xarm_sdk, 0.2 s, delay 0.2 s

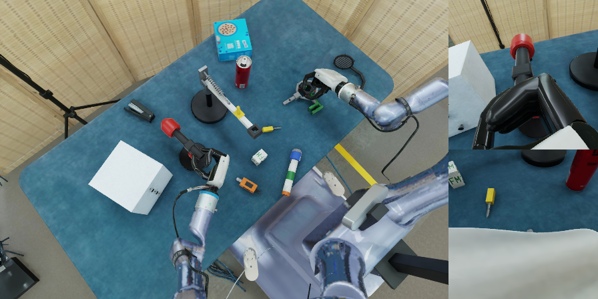R 408 -279 94, 37 69 -62, 88 -47 0, 29, tips -23 94 113, -42 116 138, -31 76 72, -48 78 65, -63 79 55. L 472 178 141, 91 16 -38, 7 -97 -25, 27, tips 9 95 113, 31 117 139, 29 79 84, 44 75 72, 59 76 62. Camera 242 261 920, 22 -19 -96, -65 -76 0
right.set_servo_cartesian([408.0, -278.7, 93.8, -179.9, -51.4, 62.0])
right.set_gripper_position(234)
right.move_thumb(-22.8, 94.0, 112.7)
right.move_index(-42.5, 116.1, 138.5)
right.move_middle(-30.5, 76.3, 72.2)
right.move_ring(-47.6, 78.1, 65.2)
right.move_little(-62.7, 79.4, 54.7)
left.set_servo_cartesian([471.6, 177.7, 140.9, -146.6, -63.1, -26.2])
left.set_gripper_position(220)
left.move_thumb(9.4, 94.8, 112.8)
left.move_index(30.6, 116.8, 139.2)
left.move_middle(28.5, 79.2, 83.7)
left.move_ring(43.7, 74.6, 72.3)
left.move_little(58.9, 76.4, 61.9)

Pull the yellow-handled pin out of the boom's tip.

right.set_gripper_position(286)
right.move_thumb(-22.4, 94.4, 111.9)
right.move_index(-42.5, 115.9, 138.4)
left.set_servo_cartesian([471.4, 177.5, 123.0, -146.3, -63.2, -26.7])
left.set_gripper_position(2)
left.move_thumb(9.3, 94.7, 113.2)
left.move_index(30.6, 116.1, 139.0)
